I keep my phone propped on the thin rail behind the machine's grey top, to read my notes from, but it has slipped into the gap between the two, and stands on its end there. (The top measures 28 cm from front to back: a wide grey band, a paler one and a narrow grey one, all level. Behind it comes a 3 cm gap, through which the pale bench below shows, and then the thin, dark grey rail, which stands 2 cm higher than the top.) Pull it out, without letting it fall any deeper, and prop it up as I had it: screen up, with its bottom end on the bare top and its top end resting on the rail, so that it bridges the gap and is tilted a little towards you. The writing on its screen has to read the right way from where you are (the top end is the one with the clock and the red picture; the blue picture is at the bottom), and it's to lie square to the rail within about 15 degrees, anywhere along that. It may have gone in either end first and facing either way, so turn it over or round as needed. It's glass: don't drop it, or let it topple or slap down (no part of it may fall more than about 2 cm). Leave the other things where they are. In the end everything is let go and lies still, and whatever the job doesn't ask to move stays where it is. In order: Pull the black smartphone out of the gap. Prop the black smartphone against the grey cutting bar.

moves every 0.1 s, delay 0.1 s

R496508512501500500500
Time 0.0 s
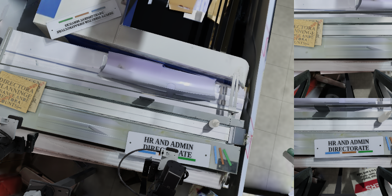C579 R515729233508589545598501480098 L381726261510587548598500479098

R492517524502500499500
R489523532503501500500
R492517520
R493518520501504500500
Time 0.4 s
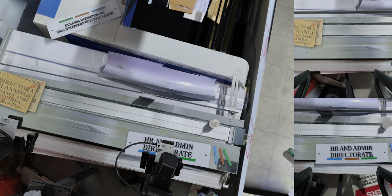C579 R512734240508588548598501483098 L381726261510587548598500479098

R492518526503504499500
R489523532503503499500
R494518520500503500500
R494518520500504500500
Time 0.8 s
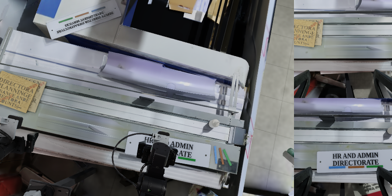C579 R509740249509586550598500482098 L381726261510587548598500479098

R493518526503503499500
R489523532503503499500
R493520520
R494519521501503500500
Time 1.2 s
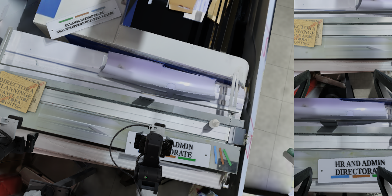C579 R506747258510585552598500481098 L381726261510587548598500479098

R493518527503503499500
R489523532503502499500
R492521520
R493520521501503500500
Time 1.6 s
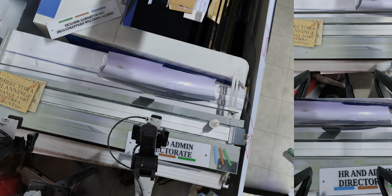C579 R503753267511583555598500480098 L381726261510587548598500479098

R492518527503503499500
R489524532503503499500
R492521520
R494520520501503499500
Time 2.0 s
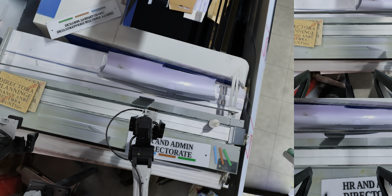C579 R500759276512581557598500479098 L381726261510587548598500479098

R493518526503503499500
R490524533503502499500
R492519523
R496517523
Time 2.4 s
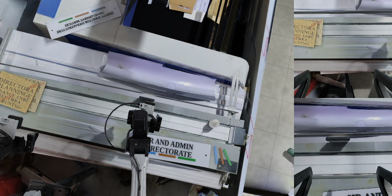C579 R497768284513580558598500478098 L381726261510587548598500479098

R498514529505502499500
R497518533505502499500
R497514525503501499500
R498509521503501500500
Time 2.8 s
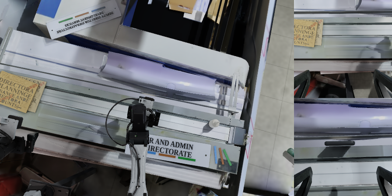C579 R497777290514580558597499477098 L381726261510587548598500479098

R500503522505501500500
R501503522505501500500
R501505519504501500500
R502502517503501500500
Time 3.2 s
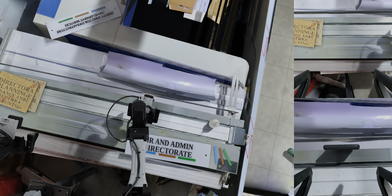C579 R497783294514580559597499477098 L381726261510587548598500479098

R502499516504501500500
R502497516504501500500
R501497515504501500500
R501499515503501500500
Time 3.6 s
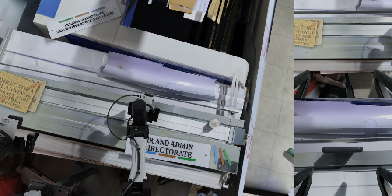C579 R497786296514580558597499477098 L381726261510587548598500479098

R502499515504501500500
R502496514504501500500
R501493512504501500500
R500492511503501500500
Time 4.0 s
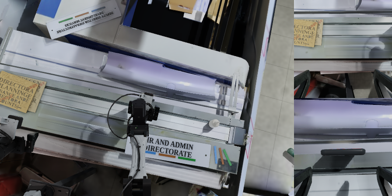C579 R497788297514580559597499477098 L381726261510587548598500479098

R501492511503501500500
R501492510503501500500
R501493509503501500500
R501494507
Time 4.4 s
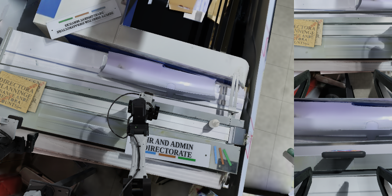C579 R497787299514579559597500477098 L381726261510587548598500479098

R501496504
R501498503
R501499502
hold
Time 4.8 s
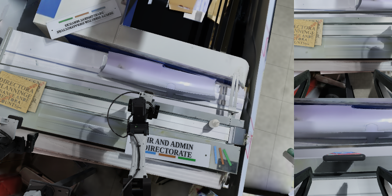C579 R497786300514578560597500477098 L381726261510587548598500479098

hold
hold
R501506504501499499500
R502512508502499499500
R503518508501499499500
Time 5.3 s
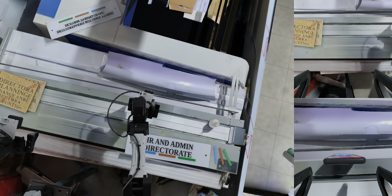C579 R497786302515577563597501477098 L381726261510587548598500479098

R504522506
R504520506
R505516508
R506512510
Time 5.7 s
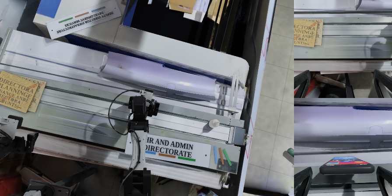C579 R497792305515577563597501477098 L381726261510587548598500479098

R506511511
R505508507
R503506502
R503502501500498499463
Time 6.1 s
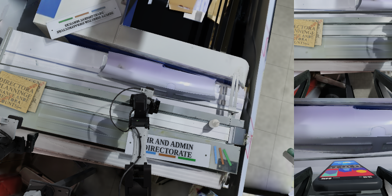C579 R498796308515576563597501476098 L381726261510587548598500479098

R503501502501498499463
R502502500500498499482
R502503499499498499482
R502502499499498499482
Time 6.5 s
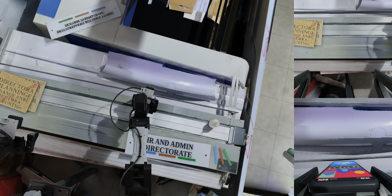C579 R498796308515576563597501476080 L381726261510587548598500479098

R502502499
R502492499
R502483499
R501468499
R501454500
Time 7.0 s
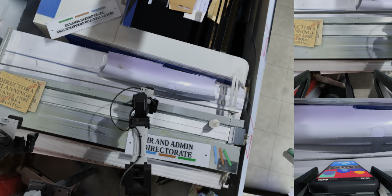C579 R498795308515577562597500476080 L381726261510587548598500479098

R500455500503498499490
R499445498505498499490
R498435496505498500490
R497425494506498500490
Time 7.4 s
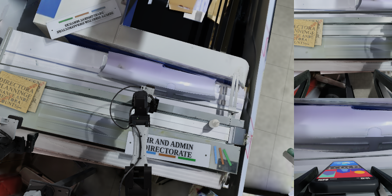C579 R499791307516580558597499476080 L381726261510587548598500479098

R496420493507498500490
R495421493508498500490
R494422493508497500490
R495435495508498500490
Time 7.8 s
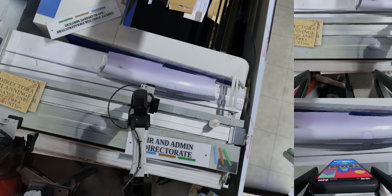C579 R499777305516581557597498476080 L381726261510587548598500479098

R488441493506491501490
R480444490504484502490
R473450488503477503490 L509504502500508498500
R469451490504474504490 L518509504501515496500
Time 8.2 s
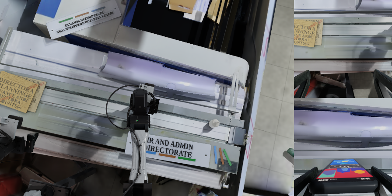C579 R497770302512583554598498482080 L381726261510587548598500479098

R466455489504472505490 L525512505501522494500
R465458488504471506490 L530513505502526492500
R464460486505470507490 L533511505503528491500
R463460485506469508490 L534511505502529491500
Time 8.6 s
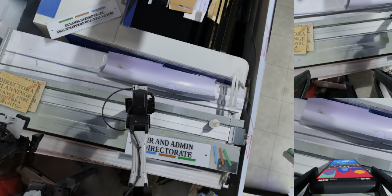C579 R489767298495587550600503506080 L386730263523586545593495463098

R463460483507469509490 L535511505502529491500
R462458482508469510490 L536511506503530491500
R462457481509469511490 L536510505504530490500
R462456479510469512490 L535510504504530490500
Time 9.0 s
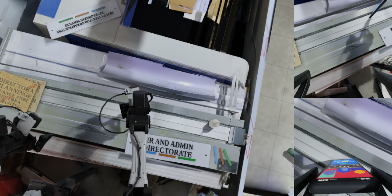C579 R480766294475587542594512531080 L395735265540584537579489440098

R462457478511470513490 L535509503504530490500
R462457477512470514490 L535509503504530490500
R462457475513470515490 L535509503504529490500
R462458473513471516490 L535508503505529489500
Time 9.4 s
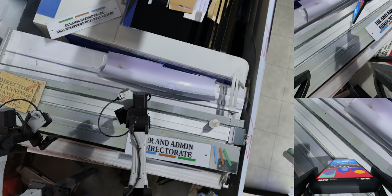C579 R472764289456583535582520554080 L403740266554581524560483421098

R463460470513471518490 L534507503505529489500
R464464467513472519490 L534505504505529488500
R465467465513472520490 L533503504506528488500
R466468465513473521490 L533499506508528487500
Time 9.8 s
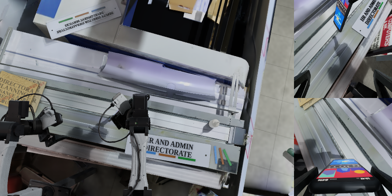C579 R464760284439574528563525573080 L412746267565576507535478409098

R468467465514474522490 L533498506508528487500
R469466465515476523490 L533499507508528487500
R472464466515478524490 L534502506508526487500
R475463469515481523490 L533503504508522488500
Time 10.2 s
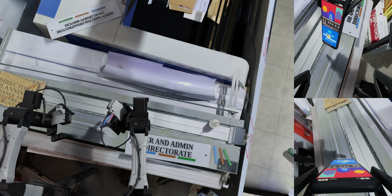C579 R457759277423562518542528586080 L421750269570570489508476403098

R479463473514484522490 L529501503508518489500
R483464476513487520490 L524499501506511491500
R485465478512489518490 L520498500505506493500
R487466480511491516490 L518499499503503494500
